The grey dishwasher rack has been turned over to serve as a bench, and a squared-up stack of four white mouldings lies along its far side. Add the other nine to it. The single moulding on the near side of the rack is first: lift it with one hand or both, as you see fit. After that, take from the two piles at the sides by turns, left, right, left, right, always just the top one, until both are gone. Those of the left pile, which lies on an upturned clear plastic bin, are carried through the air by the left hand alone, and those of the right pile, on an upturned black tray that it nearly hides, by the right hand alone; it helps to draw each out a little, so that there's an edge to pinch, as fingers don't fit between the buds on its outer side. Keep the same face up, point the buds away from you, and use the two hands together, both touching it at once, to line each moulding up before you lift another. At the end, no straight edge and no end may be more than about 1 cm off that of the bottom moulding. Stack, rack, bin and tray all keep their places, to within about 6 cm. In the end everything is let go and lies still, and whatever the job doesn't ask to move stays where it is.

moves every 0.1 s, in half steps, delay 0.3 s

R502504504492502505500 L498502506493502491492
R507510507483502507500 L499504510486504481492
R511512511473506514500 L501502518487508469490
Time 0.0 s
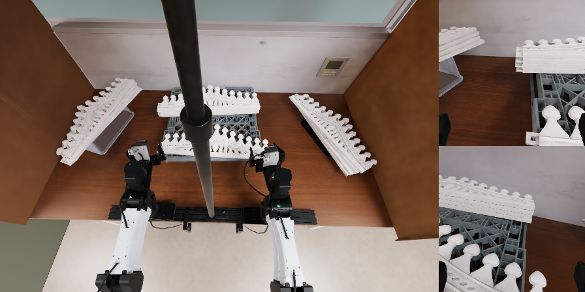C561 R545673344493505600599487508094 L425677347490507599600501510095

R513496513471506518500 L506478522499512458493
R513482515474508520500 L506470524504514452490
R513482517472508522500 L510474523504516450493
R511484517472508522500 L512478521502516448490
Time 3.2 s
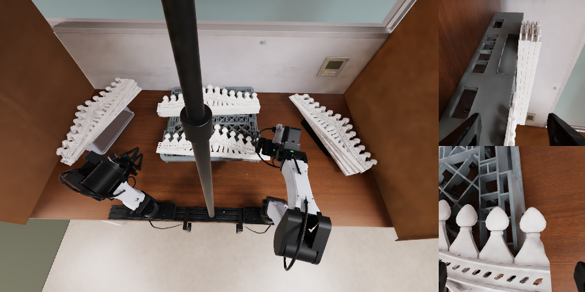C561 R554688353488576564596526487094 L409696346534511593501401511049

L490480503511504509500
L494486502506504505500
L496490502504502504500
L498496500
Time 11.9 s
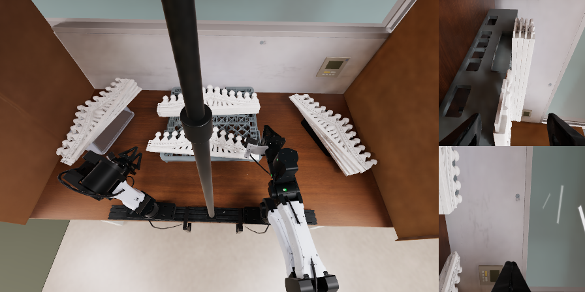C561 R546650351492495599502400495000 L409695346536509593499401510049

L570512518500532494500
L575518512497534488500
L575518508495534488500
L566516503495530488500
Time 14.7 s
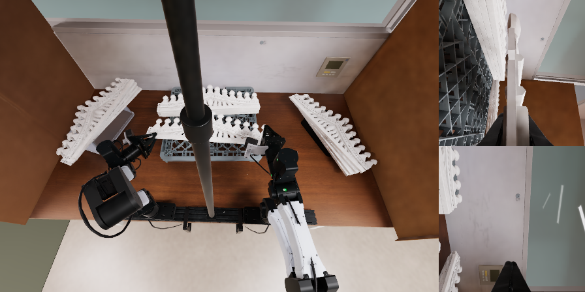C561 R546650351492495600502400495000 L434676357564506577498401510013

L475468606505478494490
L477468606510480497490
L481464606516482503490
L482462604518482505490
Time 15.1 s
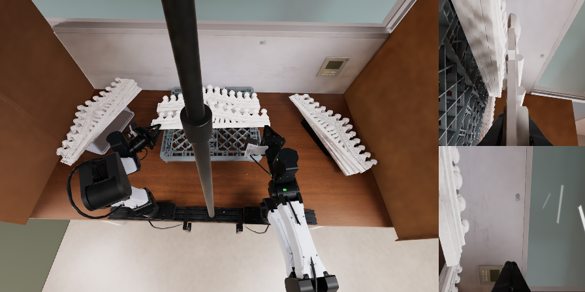C561 R546650351492495600502400495000 L436677369559508581494401514013

L478462574516482503490
L475462566516484505490
L477462564517486507490
L479462568519486507490
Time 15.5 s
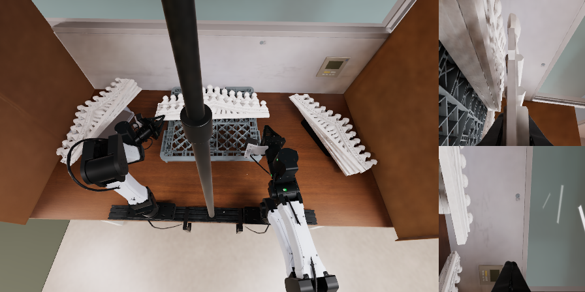C561 R546650351492495600502400495000 L438678383557507582496401512013

L479462560519486507490
L476460554516486505490
L475462542516486503490
L475466534514488501490
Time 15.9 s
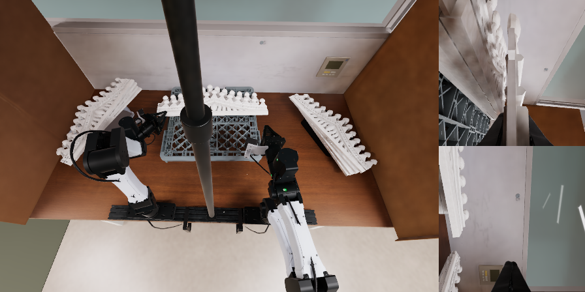C561 R546650351492495600502400495000 L438680389557507582499400509013

L474472528512488499490
L474474526512488499490
L474472524514488499490
L476470524512488497490
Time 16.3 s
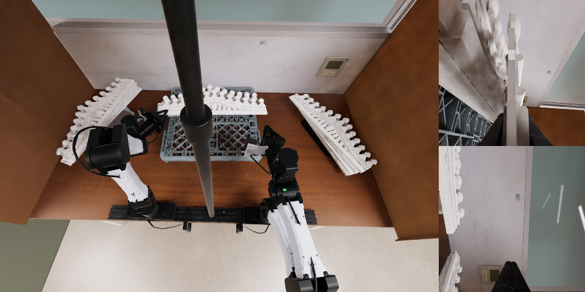C561 R546650351492495600502400495000 L438681392556508583502400508013

L476468522510488497490
L476464522510488497490
L476464522510488497490
L476464522510488497490
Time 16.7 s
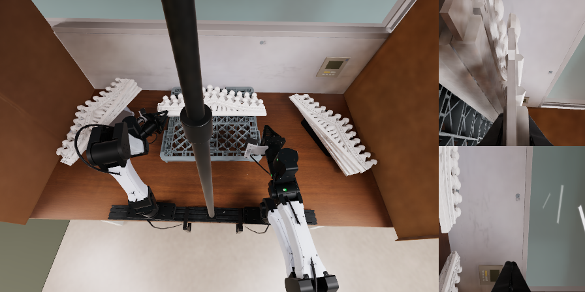C561 R546650351492495600502400495000 L438683393556507583502400507013

L476464522510488497490
L478466520510490497490
L481474516506492496490
L489486509502496496490
L492494503
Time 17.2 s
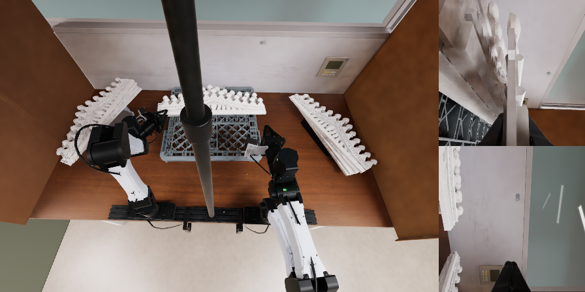C561 R546650351492495600502400495000 L438681394555505584502400504013

L496496500
L496496500
L496496500
L498496500
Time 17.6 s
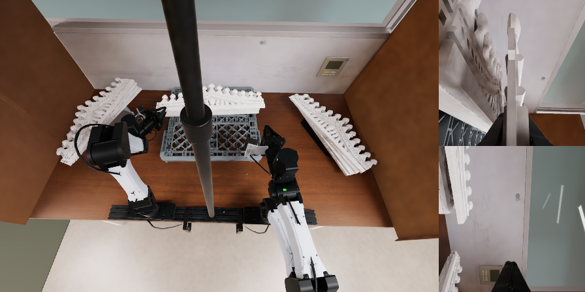C561 R546650351492495600502400495000 L436679395552503585501400503013

hold
hold
hold
L500510498
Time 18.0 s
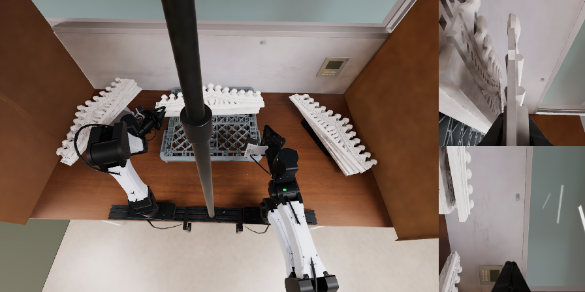C561 R546650351492495600502400495000 L436679396552503585500400503013

L498520500500500502490
L498530500
L500542500
L500540498
L502538496
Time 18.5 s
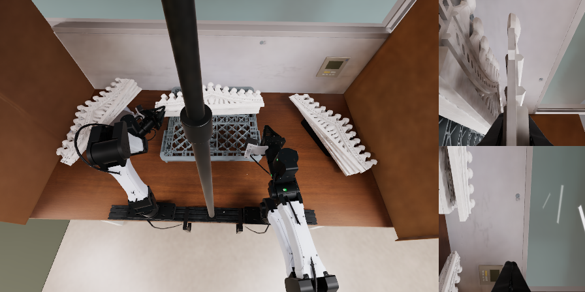C561 R546650351492495600502400495000 L436679396552501586501400501013

R495516514492500501500 L502532496
R490532527486498499500 L502526494
R483554543476496500500 L502522494496500502534
R480562550472496500500 L503518494496500502534
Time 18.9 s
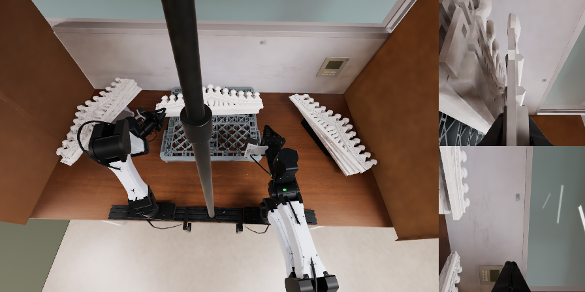C561 R546651351492495600502400495000 L435683397551501586501400501013

R478558548474496502500 L503522494496500502524
R476550548476496502500 L504522480
R476542552476496504500 L503526464
R476532552478496504500 L504528454494500504500
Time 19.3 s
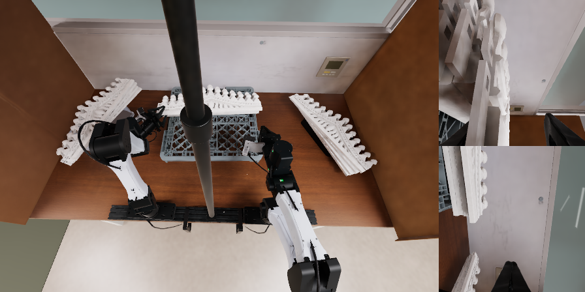C561 R544664359491512599500401512000 L435682397551501586499400501045

R475524556480496504500 L508530447490498505500
R471522559482496505500 L514520447491498507500
R469522557482496505500 L514516449493496507500
R469528557480496506500 L519520462485490509493
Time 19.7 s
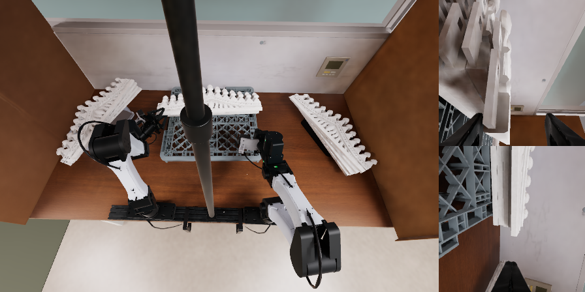C561 R543676365490530595500405530000 L435684393551501586499400502046

R467530561480494504500 L524528472475484512493
R469532559480494504500 L524522480477482516500
R469526557482494503500 L525516482478478520492
R469520557486494505500 L523526482470472521492
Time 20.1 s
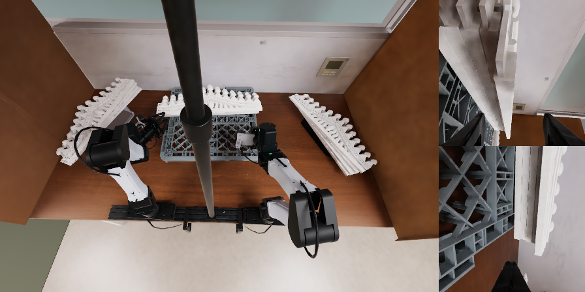C561 R540686372489543590500410543000 L437685387549508587498401510041

R472508554492494505500 L521528484466468521487
R474502550496494504500 L513522489468466523491
R478496548498494504500 L508514495468464525487
R480496550498496504500 L506506500470462523491
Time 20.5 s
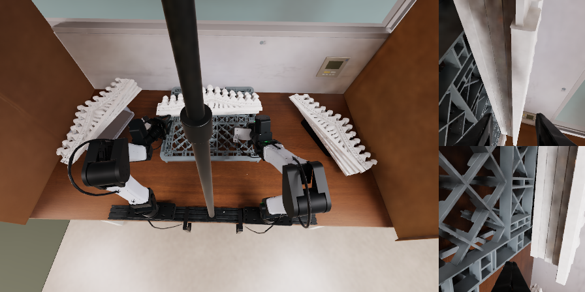C561 R538693380489553584499416554000 L444686384542525587500404528030

R482496550498496504500 L504502500470462523489
R482496550 L502506498470462521493
R482498548498496504500 L496504498475466518500
R484500547498496502500 L494504498481472516500
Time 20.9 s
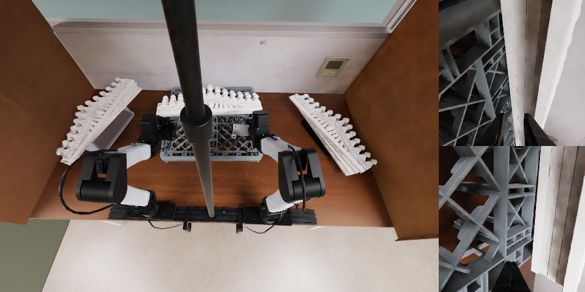C561 R537695386488556582499417556000 L449688382528548583504413549013

R486500545 L489514511489480513500
R487500541498496502500 L488528521493488511500
R488496531 L489538513491494511500
R490492521 L493540511491498511500
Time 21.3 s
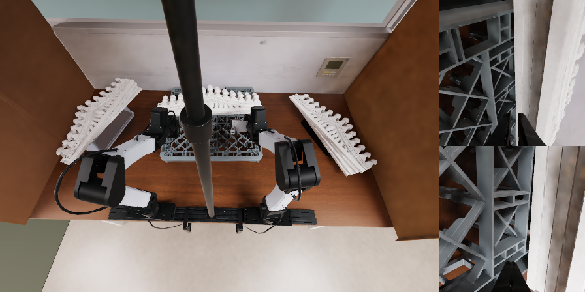C561 R536697392487557581499418557000 L452686383513559580500420560007

R491490517 L495530514495500510500
R491492515 L495530516495500510500
R491492515 L493532511495500510500
R493492515 L493532509495502510494
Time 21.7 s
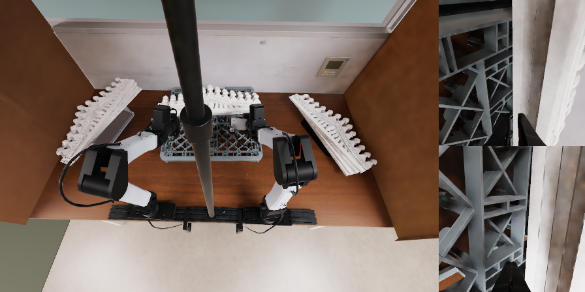C561 R535698395487558581499419558000 L451688386510560579499421561007

R493494511 L491532509493502511494
R495496506 L491532511493502511500
L493530509495502510500
L494528502495502510500
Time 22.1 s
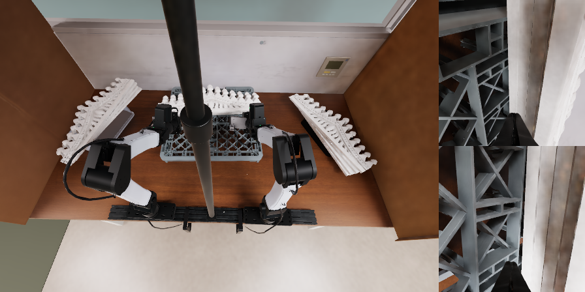C561 R535697396486557581499418558000 L452689389510560579498420560000

L494526498493504511500
L494524497493504511500
L494524497493504511500
L493528493493504511500
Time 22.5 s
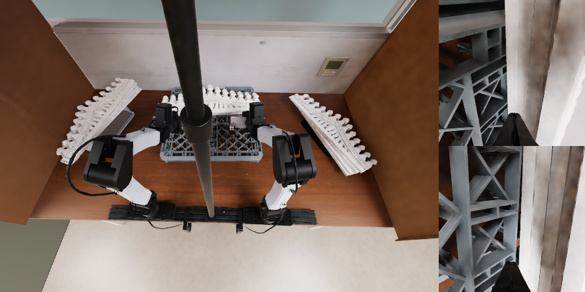C561 R534697397485557581499418558000 L451690391510560580498420560000

L495528492493504511500
L495524492493504509500
L495520492495502506500
L496514494496500504500
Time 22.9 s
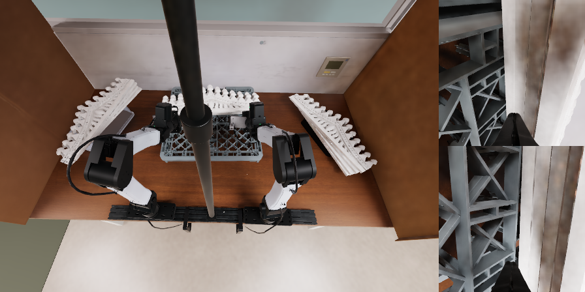C561 R534697397485557581499418558000 L451690391509560580499420560000

L498510494
L498508494
L498508494
L498508494
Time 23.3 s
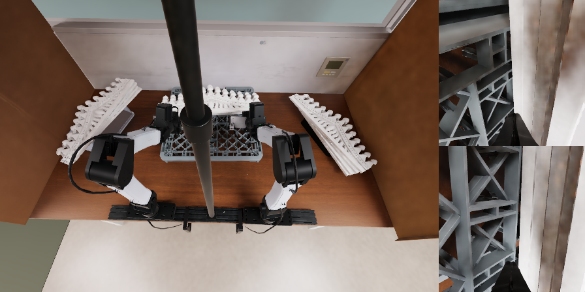C561 R534697397485557581499418558000 L451692391509561578502421562000

L498508494
L500508494
L500506496
L500504498
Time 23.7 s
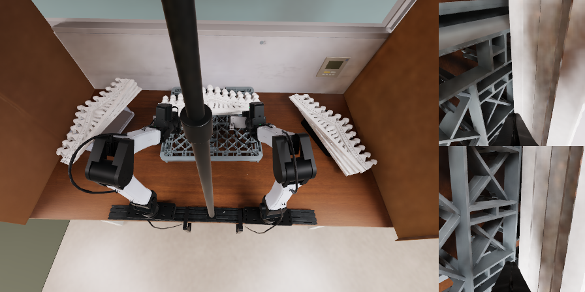C561 R534697397485557581499418558000 L451692391508561578502421562000

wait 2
R500492506504500502500 L500496504502498500500
R497484512508498501500 L499488510506498500500
R496476520512498503500 L497480518510496501500
R494468527516498503500 L496472526514494501500
R492466529516498503500 L494466531516494501500
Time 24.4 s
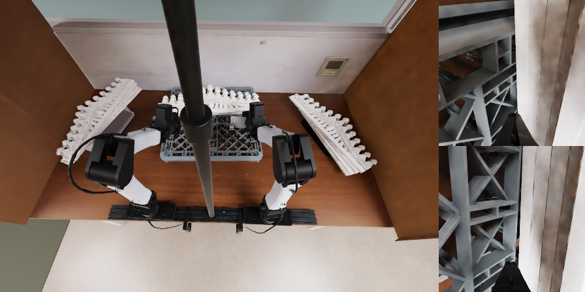C561 R534697397485557581499418558000 L450693391507562578502422562000

R492466527516498503500 L495460533518494501500
R492468525514498503500 L497458532518494499500
R494470523514498503500 L499456534518494501500
R496470520512498503500 L500462528514496499500
